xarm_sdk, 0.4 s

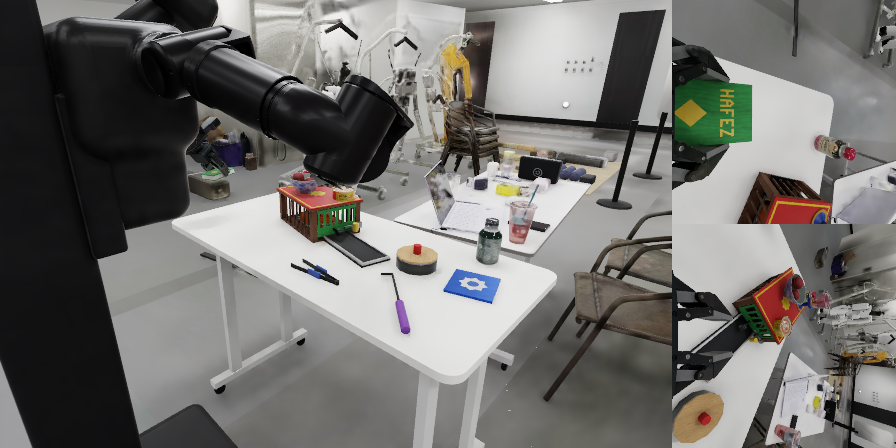R 410 -146 260, 71 49 -51, 57 -82 1, 38. L 416 475 177, 58 5 -81, 16 -99 5, 70. Camera -326 -869 542, 66 66 -36, 70 -71 0
right.set_servo_cartesian([410.5, -146.2, 260.4, 179.2, -59.5, 35.2])
right.set_gripper_position(306)
left.set_servo_cartesian([416.1, 474.6, 177.1, 176.2, -35.5, 11.5])
left.set_gripper_position(559)

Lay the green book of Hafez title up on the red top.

right.set_servo_cartesian([410.7, -146.3, 260.5, 179.2, -59.5, 35.2])
right.set_gripper_position(308)
left.set_servo_cartesian([429.4, 430.6, 195.5, 173.3, -40.8, 4.7])
left.set_gripper_position(230)
